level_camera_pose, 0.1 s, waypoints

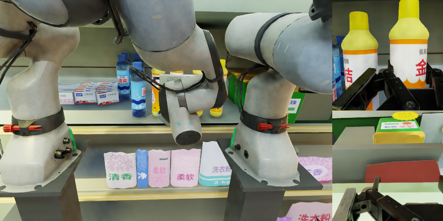R 482 -42 699, -1 86 50, -100 1 -4, 88. L 44 213 827, -6 -22 97, 100 1 6, 46. Camera 369, 1 38 92, 100 -2 0
R620489425499586550400501496088 L511553457494478597600501506046

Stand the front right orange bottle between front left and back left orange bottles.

L514558459496478597600500504006
